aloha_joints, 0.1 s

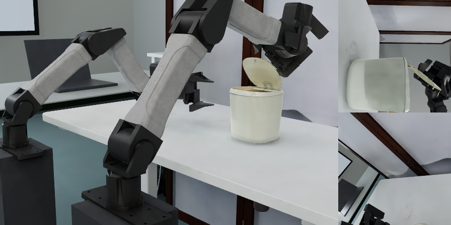R joints 0 127 108 6 -47 35, 588 -108 218, 66 73 -16, 45 -56 -70, 72. L joints -3 143 88 60 61 -96, 529 52 113, 43 -90 4, 1 5 100, 67. Camera -436 -885 336, 64 74 -21, 76 -65 0
[-0.054, 2.503, 1.544, 1.045, 1.067, -1.681, 0.90, 0.000, 2.222, 1.879, 0.102, -0.823, 0.613, 0.98]

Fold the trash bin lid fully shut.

[-0.054, 2.503, 1.544, 1.045, 1.067, -1.681, 0.92, 0.029, 2.112, 1.789, -0.008, -0.758, 0.446, 1.00]
